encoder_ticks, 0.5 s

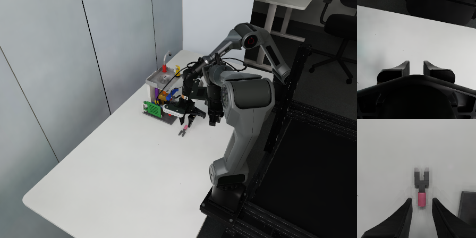R joints 46 130 -85 6 45 -52, 293 18 33, -1 12 -99, 100 5 0, 29. L joints -49 80 -48 -14 52 -57, 135 71 190, -3 -26 -97, -23 94 -24, 23. Camera -106 758 851, 37 -63 -69, -86 -51 0
2575,3526,1085,2118,2561,1454,29,1488,2963,1506,1891,2639,1402,23

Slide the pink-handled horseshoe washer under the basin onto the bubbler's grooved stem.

2575,3550,1095,2125,2522,1451,29,1488,2963,1506,1891,2639,1402,22
